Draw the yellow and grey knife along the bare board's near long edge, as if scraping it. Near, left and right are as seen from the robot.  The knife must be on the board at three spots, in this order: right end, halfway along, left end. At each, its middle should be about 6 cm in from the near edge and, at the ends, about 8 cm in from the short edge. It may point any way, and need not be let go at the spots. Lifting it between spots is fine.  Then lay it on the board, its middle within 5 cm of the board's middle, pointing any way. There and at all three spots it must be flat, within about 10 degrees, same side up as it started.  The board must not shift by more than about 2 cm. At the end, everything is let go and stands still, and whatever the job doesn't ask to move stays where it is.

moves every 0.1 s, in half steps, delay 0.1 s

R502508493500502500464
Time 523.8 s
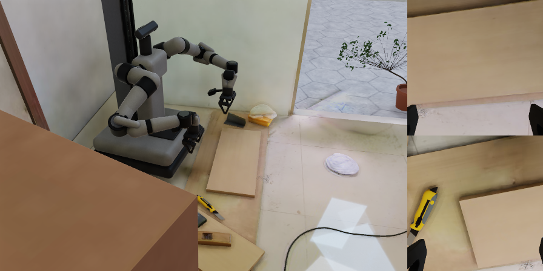C534 R486768614504600503534496594089e406712580 L531759691501600499531501595089e490702765

R507514483497506499464
R514534463497512497478e499492498
R519550453497518497500e500496500
R523570432493526498500
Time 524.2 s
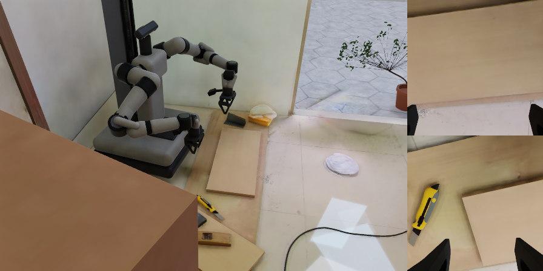C534 R488772611506600502539496592052e406714581 L531759691501600499531501595089e490702765

R529578422492530496500
R530588423496532495500
R531586425495530493500
R533584425495530493500e519552529
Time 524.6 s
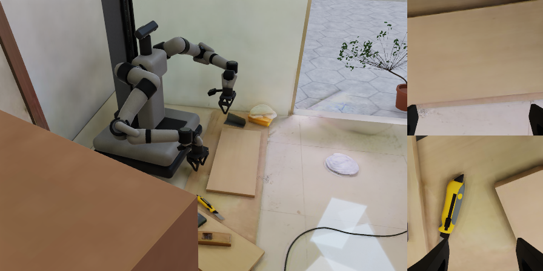C534 R493788594508600494557501582053e407721584 L531759691501600499531501595089e490702765

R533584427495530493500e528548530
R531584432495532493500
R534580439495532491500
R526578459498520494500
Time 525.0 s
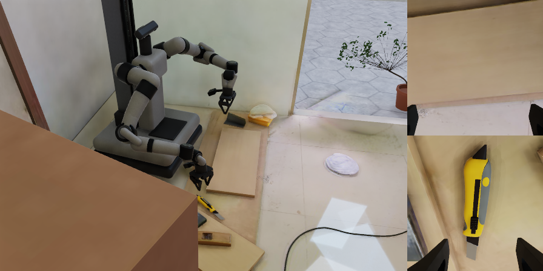C534 R498806578510599487574501568053e411731591 L531759691501600499531501595089e490702765

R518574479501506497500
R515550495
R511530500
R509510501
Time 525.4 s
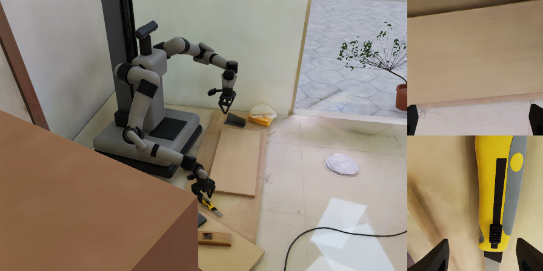C534 R500819573511598486578500563053e417735595 L531759691501600499531501595089e490702765

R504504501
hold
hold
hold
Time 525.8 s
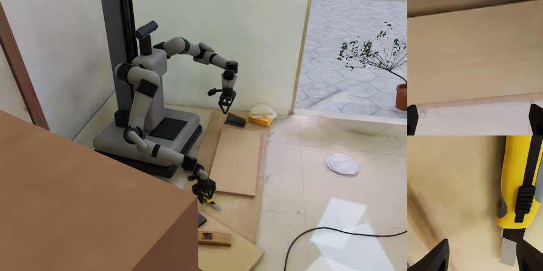C534 R500820573511598486578500563053e418736595 L531759691501600499531501595089e490702765

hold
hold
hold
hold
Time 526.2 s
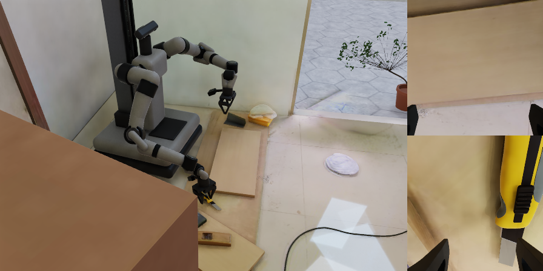C534 R501820573511598486577500563053e418736596 L531759691501600499531501595089e490702765

hold
R500498511
R501498521
R501496544
R498500560
R496512559501498502500
R494520543
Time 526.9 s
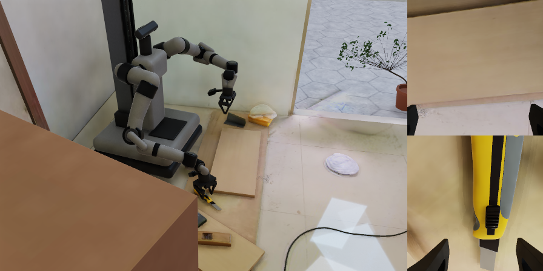C534 R501820582512598487577500564053e416738597 L531759691501600499531501595089e490702765

R499528520
R500536506
R500534500
R499522498
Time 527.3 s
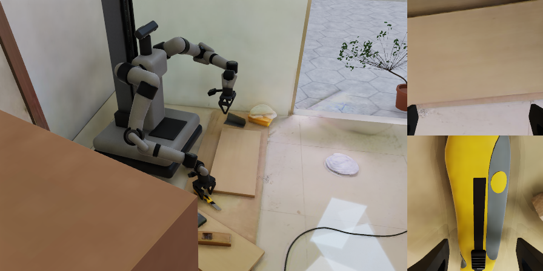C534 R500826586510599487576501565053e416740600 L531759691501600499531501595089e490702765

R508504497
hold
hold
hold
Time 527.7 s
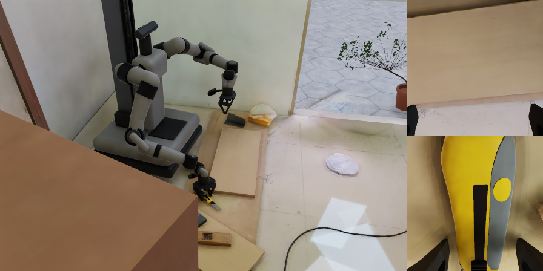C534 R501827586511599487576500565053e417741601 L531759691501600499531501595089e490702765

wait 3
R500502500500500500460
R500504500500502500460
R497498499500502500461
R497496499500500500469
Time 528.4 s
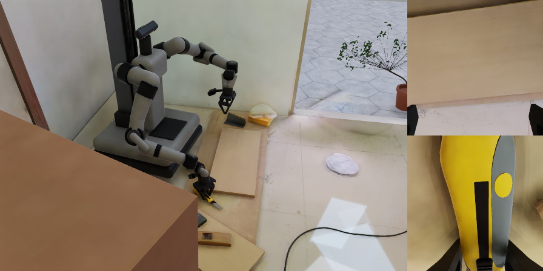C534 R501827586511598487576500565032e418741601 L531759691501600499531501595089e490702765

R495498498500500500469
R497498499500500500469
R498486501
R498474501
R500448500
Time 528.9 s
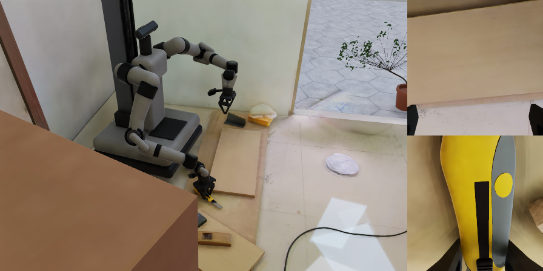C534 R501827588512599488576499565032e417741600 L531759691501600499531501595089e490702765

R501428497
R510438511496488499490
R514462527498474501490
R525482557499456503490
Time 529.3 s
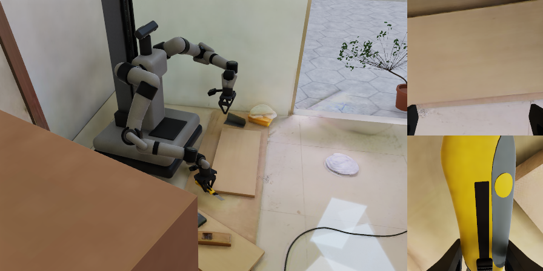C534 R503816590513599488573499568032e415739598 L531759691501600499531501595089e490702765

R539488573497444499490
R554486580499442496490
R556488586501444497490
R548490570501450497490
